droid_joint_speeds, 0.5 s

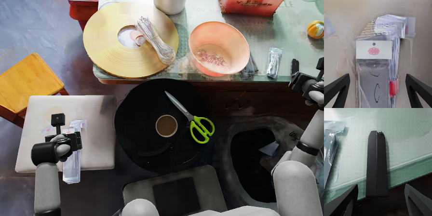R joints 3 30 50 -120 39 79 5, 424 -555 31, 66 -40 -64, -51 -86 1, 62. L joints 14 57 21 -119 58 73 1, 400 404 -137, 38 -2 -92, -5 -100 1, 73. Camera 150 173 719, 34 -18 -92, -22 -97 11

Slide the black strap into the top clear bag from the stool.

[0.02, -0.01, -0.02, 0.01, -0.01, -0.04, 0.00, 0.32, -0.03, 0.00, -0.09, 0.06, -0.05, -0.05, -0.01, 0.26]
